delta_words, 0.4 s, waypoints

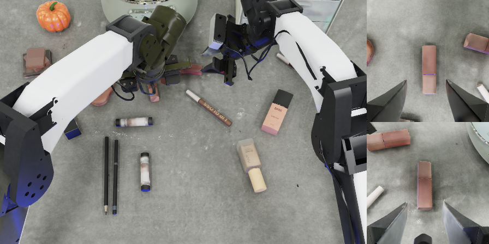R 50 658 516, -64 75 15, 10 -11 99, 38. L -74 642 450, -7 93 36, 98 -1 21, 44. Camera 703, 0 88 48, 100 0 0

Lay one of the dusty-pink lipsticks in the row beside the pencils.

R left 4 up 3 near 2 ccw 1 tipleft 2 open 1 L down 5 near 1 tipnear 1 tipleft 1 close 1
